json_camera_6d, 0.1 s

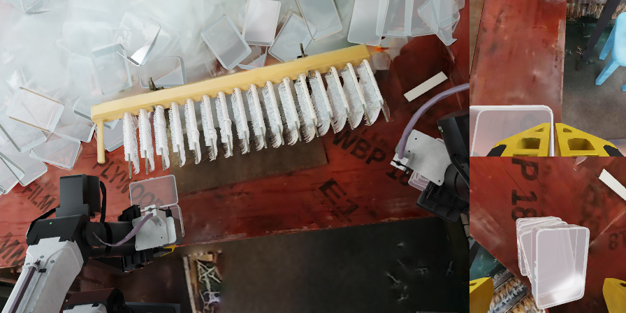R 331 22 800, 11 -9 99, 44 -89 -13, 79. L -113 145 911, 74 8 67, 18 93 -32, 2. Camera 933, -12 -33 -94
{"right": {"position": [0.331, 0.022, 0.800], "rotation": [-0.892, -0.448, 0.059, 0.438, -0.889, -0.132], "gripper": 0.079}, "left": {"position": [-0.113, 0.145, 0.911], "rotation": [0.648, -0.357, -0.673, 0.183, 0.931, -0.317], "gripper": 0.002}}

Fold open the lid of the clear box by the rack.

{"right": {"position": [0.331, 0.022, 0.800], "rotation": [-0.892, -0.448, 0.059, 0.438, -0.889, -0.132], "gripper": 0.078}, "left": {"position": [-0.113, 0.146, 0.912], "rotation": [0.645, -0.357, -0.675, 0.182, 0.930, -0.319], "gripper": 0.000}}
